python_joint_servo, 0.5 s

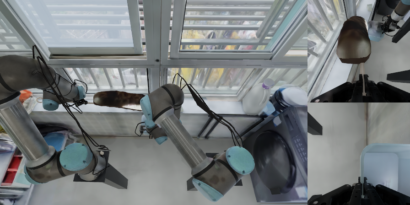R joints 127 -10 104 -191 -95 127, 347 53 -45, 14 0 -99, 99 0 14, 4. L joints 108 -60 127 -157 -114 -90, 437 515 290, 12 -38 -92, -95 -31 0, 6. Camera -171 -5 1310, 52 3 -86, 3 -100 -2
right.servo_j([2.221, -0.175, 1.818, -3.328, -1.654, 2.220])
right.gripper.move(0.004)
left.servo_j([1.879, -1.051, 2.218, -2.741, -1.987, -1.574])
left.gripper.move(0.006)

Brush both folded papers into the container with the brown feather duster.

right.gripper.move(0.000)
left.servo_j([1.866, -1.052, 2.197, -2.682, -1.986, -1.484])
left.gripper.move(0.000)
